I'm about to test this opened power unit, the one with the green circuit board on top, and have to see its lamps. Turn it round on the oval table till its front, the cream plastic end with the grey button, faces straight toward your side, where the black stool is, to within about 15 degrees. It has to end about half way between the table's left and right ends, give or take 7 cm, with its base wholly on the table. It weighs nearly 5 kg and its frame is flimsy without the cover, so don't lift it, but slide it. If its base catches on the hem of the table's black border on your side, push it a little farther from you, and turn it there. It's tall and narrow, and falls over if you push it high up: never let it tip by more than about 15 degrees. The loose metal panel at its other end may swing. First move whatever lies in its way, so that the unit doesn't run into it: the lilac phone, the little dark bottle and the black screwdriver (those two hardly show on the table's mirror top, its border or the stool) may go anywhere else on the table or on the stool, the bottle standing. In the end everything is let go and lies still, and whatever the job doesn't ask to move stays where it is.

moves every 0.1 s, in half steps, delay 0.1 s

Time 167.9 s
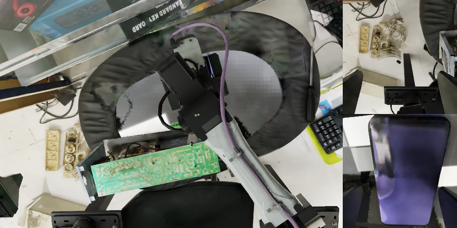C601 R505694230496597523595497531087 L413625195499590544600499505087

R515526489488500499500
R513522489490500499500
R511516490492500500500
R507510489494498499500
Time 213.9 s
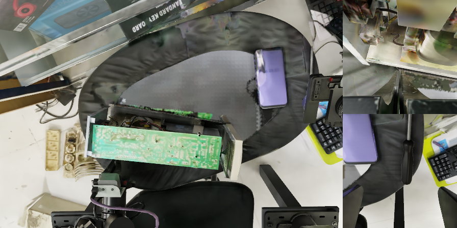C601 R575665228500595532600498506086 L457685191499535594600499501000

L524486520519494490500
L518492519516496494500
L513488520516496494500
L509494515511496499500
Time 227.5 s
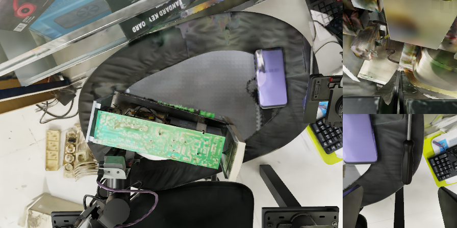C601 R575665228500595532600498506086 L460688204503522597600499497000

L500500500500500500500
L499492489
L493490494503496497500
L495492495
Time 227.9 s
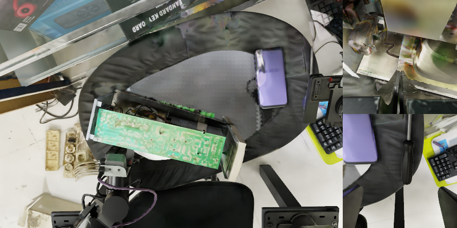C601 R575665228500595532600498506086 L460689204505524597600500495000

L498492500
L500494500
L500494500
L491506485493500504500
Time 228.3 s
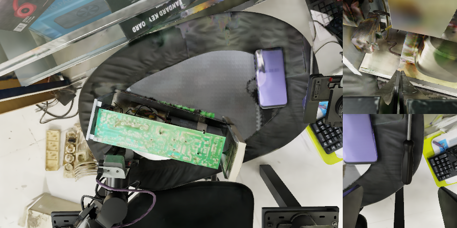C601 R575665228500595532600498506086 L460689203505524597600499495000

L485518471481502510500
L480530458471506515500
L479544451462508519500
L483540446461518517530
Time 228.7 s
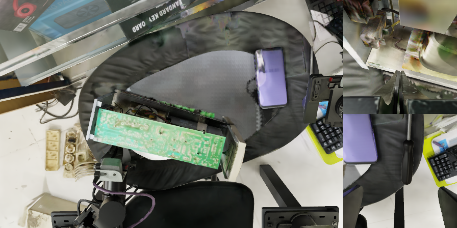C601 R575665228500595532600498506086 L458688201504528596600501495000

L488524443462526513530
L483506461470534505523
L473504475474540504500
L458508495482536506500
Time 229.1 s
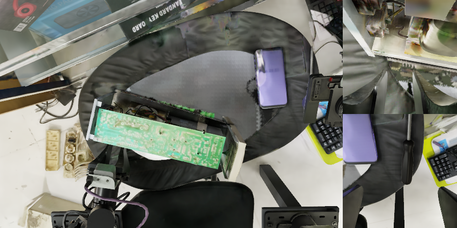C601 R575665228500595532600498506086 L455684196512536592599499487029

L460500504488536505500
L480494520499528504500
L503488528508522502500
L518480534515518500500
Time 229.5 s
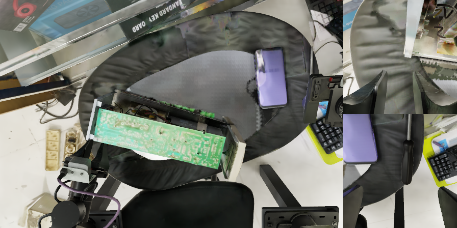C601 R575665228500595532600498506086 L444684198516541590598499483029

L518474542521512499500
L513470545523508498500
L512466540523506498500
L510472534519506499500
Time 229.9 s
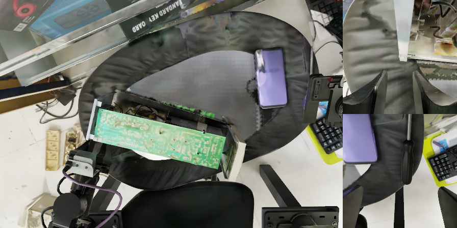C601 R575665228500595532600498506086 L446687200520541589598499479029

L508476527517506498500
L507486522513506499500
L508492518508506500500
L508496517508506502500
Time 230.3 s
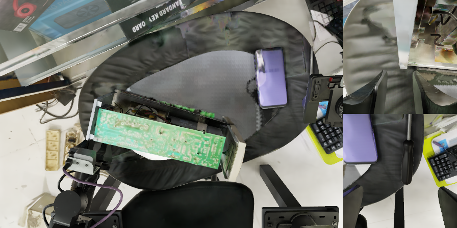C601 R575665228500595532600498506086 L446687202520539590598499479029

L506494516508506502500
L506488516508506500500
L507482514510506501500
L507482514510506501500
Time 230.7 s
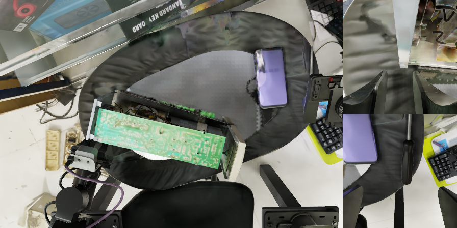C601 R575665228500595532600498506086 L446689202520541589598499479029

L507482514510506501500
L507482514510506501500
L505484512508504500500
L504488509506504500500
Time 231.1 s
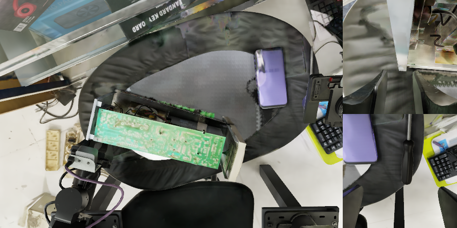C601 R575665228500595532600498506086 L446688203521539590597499477029

L502492507
L501494504
hold
hold
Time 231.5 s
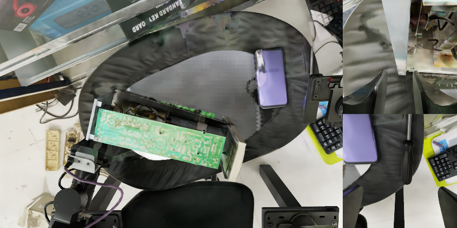C601 R575665228500595532600498506086 L447687204523537590597500476029

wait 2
L502502507500500502500
L505504512498502501500
L505504512498502501470
L503498511500502500470
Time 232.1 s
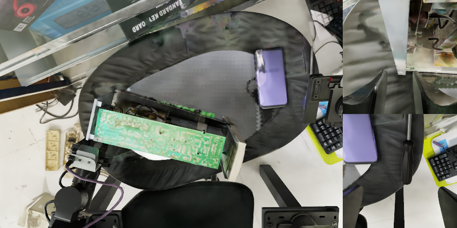C601 R575665228500595532600498506086 L447688204523538589597500475022

L502494507502500500485
L498494508501498502491
L498496508501498502491
L498496508501498502491
L503472521511500499491
L508450535519500497491
L511430544528500495491
L515408555537500493491
L516406560539502491491
L517406564541504492491
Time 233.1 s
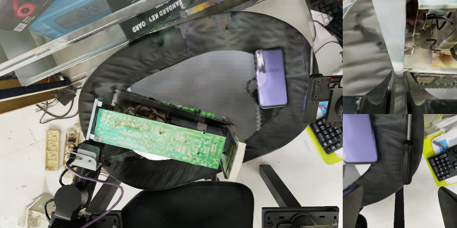C601 R575665228500595532600498506086 L448688205524539589597499474010

L520406569546506491491
L519406571548508492491
L519408571550510492491
L500500500500500500491
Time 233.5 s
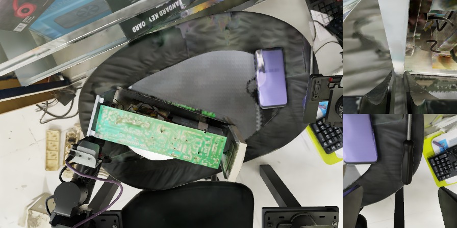C601 R575665228500595532600498506086 L448688207527536590596498472010

L500500500
L497500495
L495500495
L495500495
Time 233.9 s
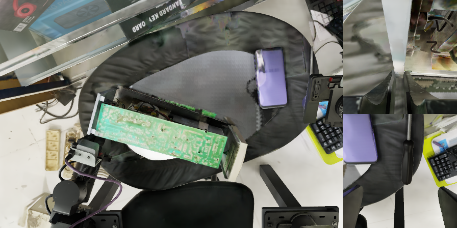C601 R575665228500595532600498506086 L449688208528535589596497471009

L495500495
L501476511509498498491
L508450527519500497491
L511440538528502495491
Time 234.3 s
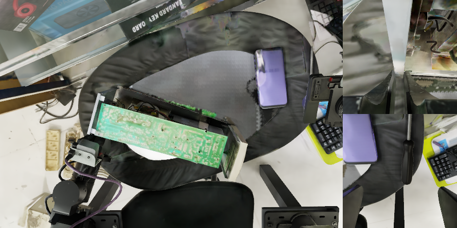C601 R575665228500595532600498506086 L449688208528535589596497471009

L516430551537506493491
L518430560545510493491
L524430566553516495491
L526426569553518495491
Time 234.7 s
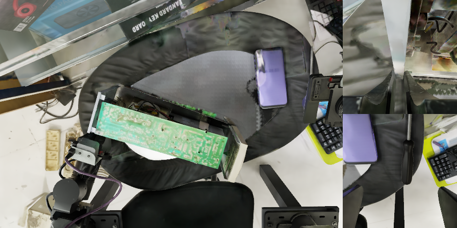C601 R575665228500595532600498506086 L449688210530531590595496469009

L526428567550518498491
L526432567546520499491
L528436567541520500491
L530438568539520500491
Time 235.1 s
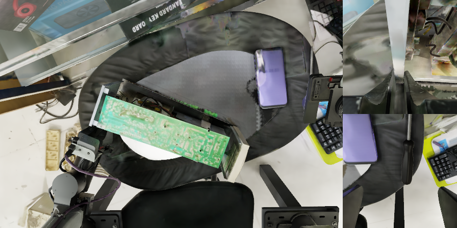C601 R575665228500595532600498506086 L451688214537522590593496463009

L500500500500500500491
L500500500
L495500495
L495500495
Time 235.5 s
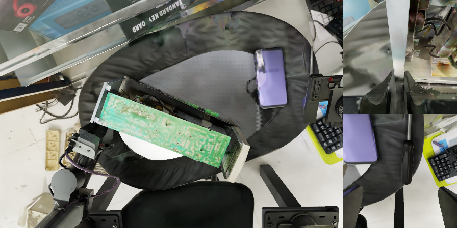C601 R575665228500595532600498506086 L452688216539521590592496461009

L495500495
L495500495
L498498500500498500491
L499498504
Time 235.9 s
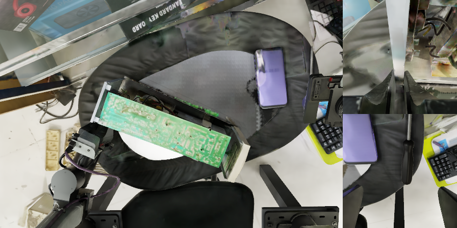C601 R575665228500595532600498506086 L452688216539521590592496461009

L502496509
L505494514502498500491
L506494518504500501491
L507494520
L508494525506502501491
L511494530508504502491
L512492534510506501491
L515492539512508503491
L516492541512510503491
L500500500500500500491
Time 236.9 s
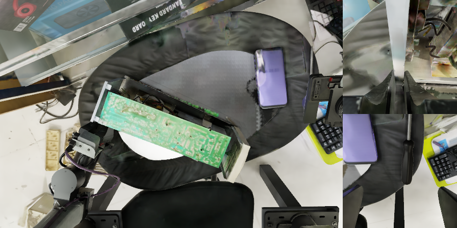C601 R575665228500595532600498506086 L452688216540521589592496460009

L500500500
L492500490
L495500488
L500472500511500499504
L505446514523502498500
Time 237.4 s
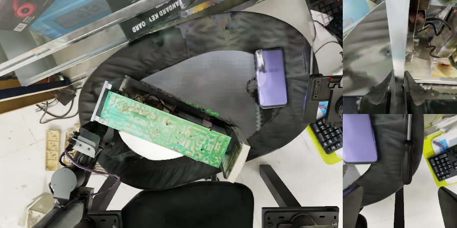C601 R575665228500595532600498506086 L452688217540520589591496460009

L509424523532502496500
L511402530541502494500
L514402535542506496500
L514402541542508496500
L517404548544510499500
L523404553545514501500
L530404561545518501500
L531406566545520501500
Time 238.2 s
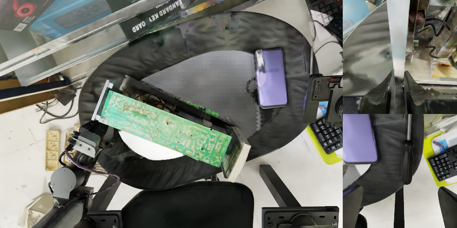C601 R575665228500595532600498506086 L452688218541520589591497458009

L533408566544520499500
L534410562544520497500
L532412562544518497500
L532412560543518494500
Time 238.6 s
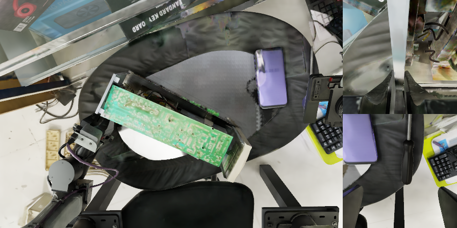C601 R575665228500595532600498506086 L454687222547518587588500453009

L535414558543518494500
L533414558543518494500
L535418556541518494500
L536422553539520493500
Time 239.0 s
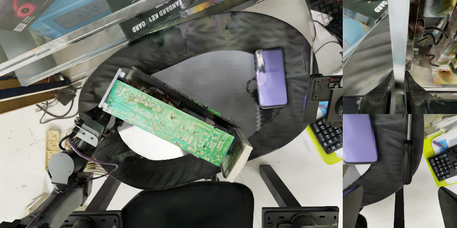C601 R575665228500595532600498506086 L456686226551515585586501448009

L537424551537520493500
L500500500500500500500
L500500500
L490496489
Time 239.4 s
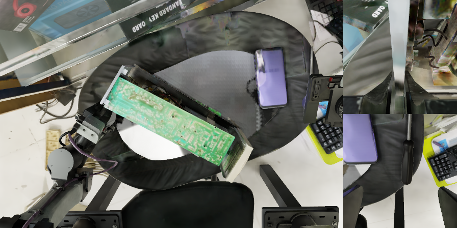C601 R575665228500595532600498506086 L457686227553514584584502446009

L490496489
L493498488500498500514
L495498488500500500511
L496498491500498498508
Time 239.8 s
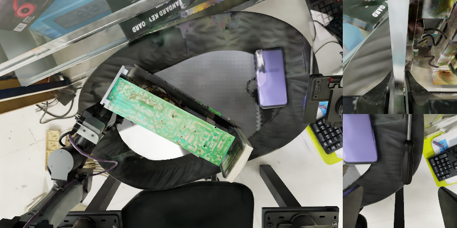C601 R575665228500595532600498506086 L457686227553514584584502446016

L495498495
L495498495
L497498495
L494500492498496500500
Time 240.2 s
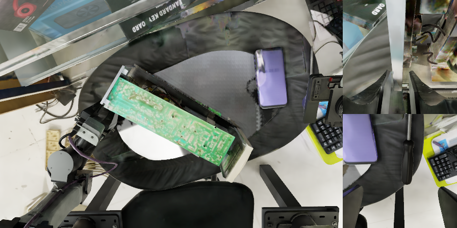C601 R575665228500595532600498506086 L456686226553514584584502446021

L492502490496496499500
L491506487492494500500
L492508490492494500500
L492518490490496499500
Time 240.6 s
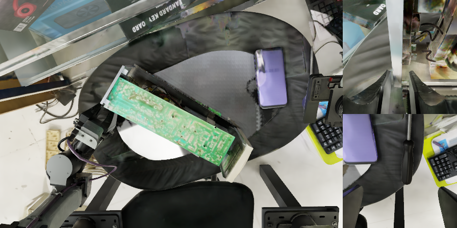C601 R575665228500595532600498506086 L456685225552514585585503448021

L493530488490496499500
L495534488488498499500
L496530491490498499500
L497526495492498498500
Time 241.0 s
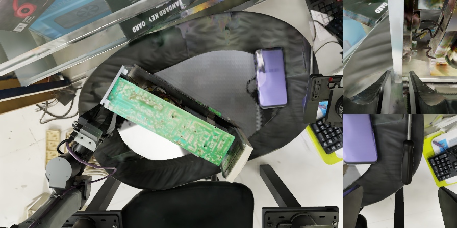C601 R575665228500595532600498506086 L455685223551514585586502449021

L499526496492500498500
L499526496492500498500
L499526496490500499500
L499522496492500500500
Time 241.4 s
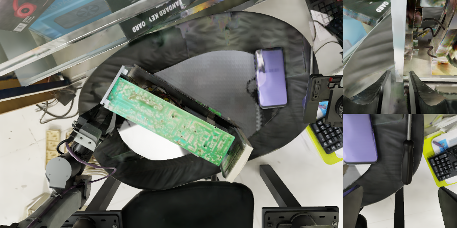C601 R575665228500595532600498506086 L454686223550515585586502449021

L500514498494498499500
L500514498
L500510498
hold
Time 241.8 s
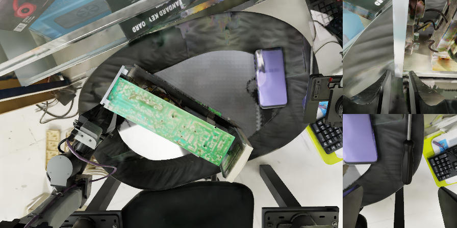C601 R575665228500595532600498506086 L454688223550517585586500449021

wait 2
L502504507500502502500
L503508513500504502500
L503508513500504502492
L505502514502504500492
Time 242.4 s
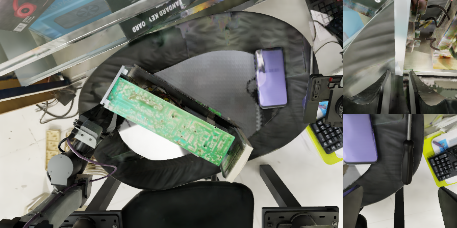C601 R575665228500595532600498506086 L454689223550518585586499450019

L503496511504504501489
L503494511504504501491
L503490511504504501493
L503490511504504501495
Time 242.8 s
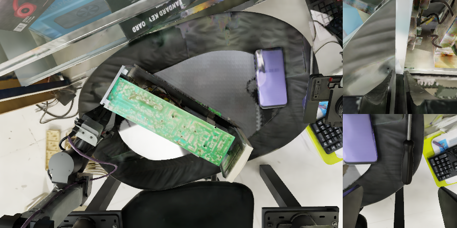C601 R575665228500595532600498506086 L454690223550519585586499450009

L503490511504504501495
L509466521515504500491
L515442531525506498491
L517420537533506498491
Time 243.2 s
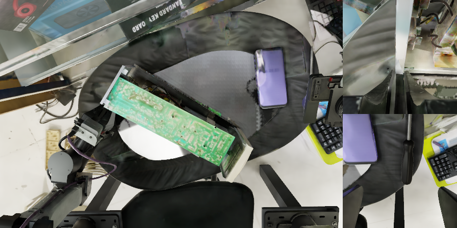C601 R575665228500595532600498506086 L454690223551519584586499449009

L519400546544506497491
L521400549544506497491
L521398549545508495491
L522400551545508495491
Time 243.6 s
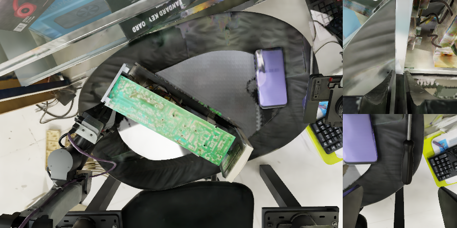C601 R575665228500595532600498506086 L455690225552519583585499447009

L524400552545510495491
L526400552545512495491
L526402550544512497491
L500500500500500500491
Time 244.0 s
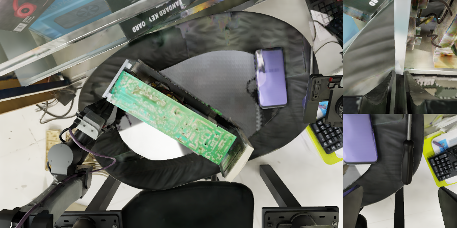C601 R575665228500595532600498506086 L456690227554518582583499445009

L500500500500500500491
L497496497
L499496496
L510468511513500499504
L518440525525502498500
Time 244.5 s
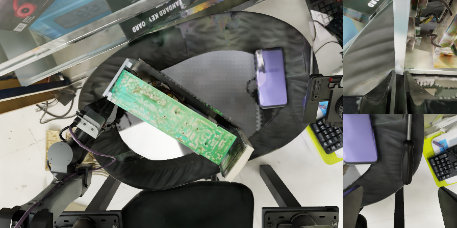C601 R575665228500595532600498506086 L456690228555517581583499444009

L521418532534504496500
L523396541544504497500
L528398544545506495500
L531400549545508495500
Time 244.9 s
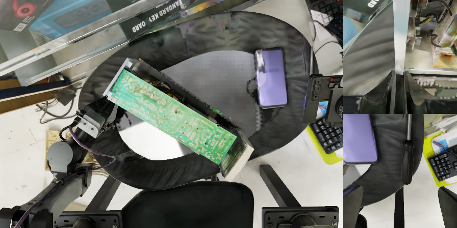C601 R575665228500595532600498506086 L457690228556517581583499444009

L535402550545510495500
L535406548545512495500
L537408549545512495500
L500500500500500500500
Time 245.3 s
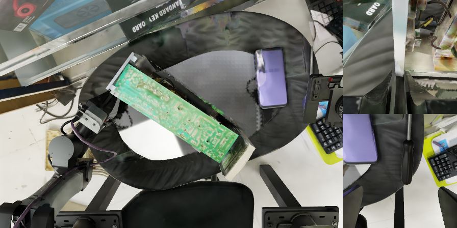C601 R575665228500595532600498506086 L458690231558516580581500441009

L500500500500500500500
L498498493
L502498492
L513468507513502499490
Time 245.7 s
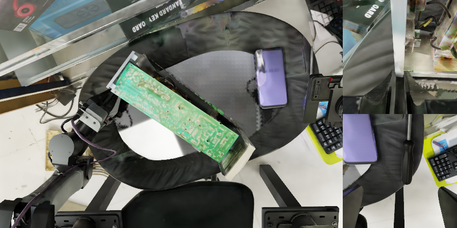C601 R575665228500595532600498506086 L459690232559515579580500440009

L525440523523504498491
L538432539530510495491
L551424552534516494491
L562424563534524494491
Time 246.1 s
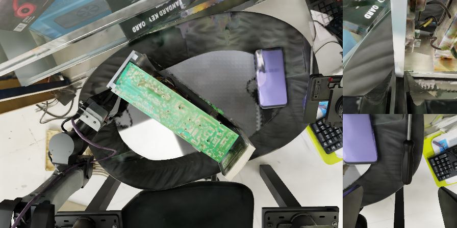C601 R575665228500595532600498506086 L460690233560515579580499439009

L571426563534528496491
L576428559534530496491
L581428556533532498491
L584430552532534498491
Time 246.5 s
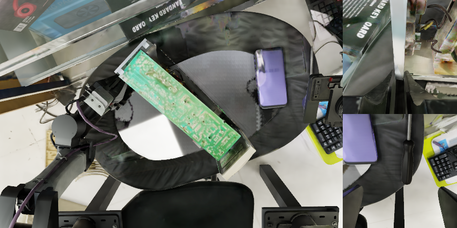C601 R575665228500595532600498506086 L465690241568512573573499432009

L589432548530534497491
L500500500500500500491
L500500500500500500491
L481498479500492500491
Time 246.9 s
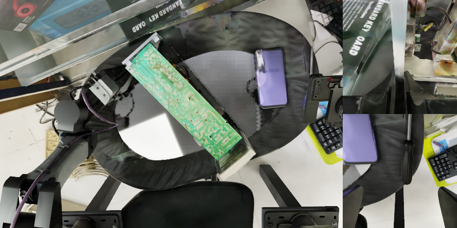C601 R575665228500595532600498506086 L469690246574511567567499426009

L483498479500492500491
L487498478
L488498481
L488498481
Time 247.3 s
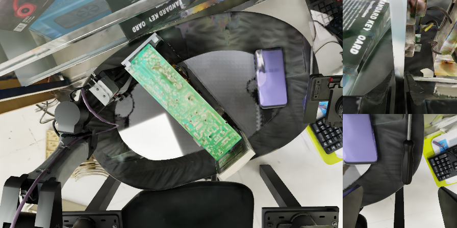C601 R575665228500595532600498506086 L469691245573511568568499427009

L488498481
L509470488513500499491
L530440497525506498491
L551434511527514499491
L570428526529522499491
L591432538527532499491
L608438546525538498491
L620444539523542498491
L623450529521542499491
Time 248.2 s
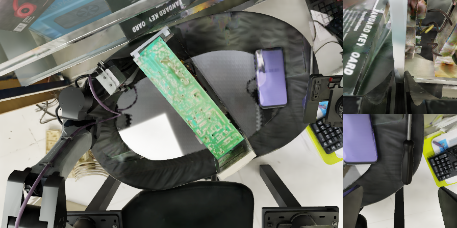C601 R575665228500595532600498506086 L475690251579511560561499421009

L579468514515528500491
L535484501508514500491
L502494486504502501491
L484504481500496502491
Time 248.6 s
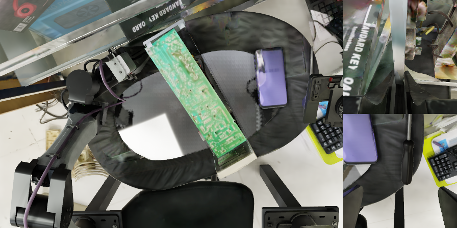C601 R575665228500595532600498506086 L481690256583511554555499416010

L485504480500496502514
L489504479500498502511
L493502478500500502509
L497500481
L497500481
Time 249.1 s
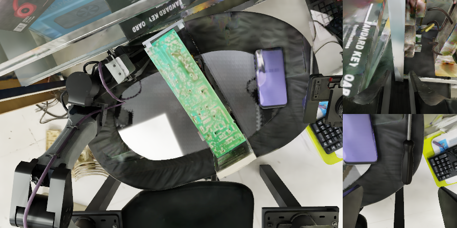C601 R575665228500595532600498506086 L480691255583511555555500417020

L499500481
L474492471
L451480465
L453480465
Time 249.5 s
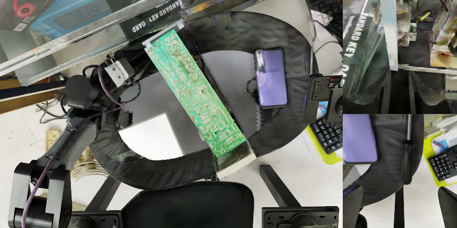C601 R575665228500595532600498506086 L478692251583513555556498417020

L457474458504502501530
L469466443506504501530
L483466446508504502519
L504460445507506504500
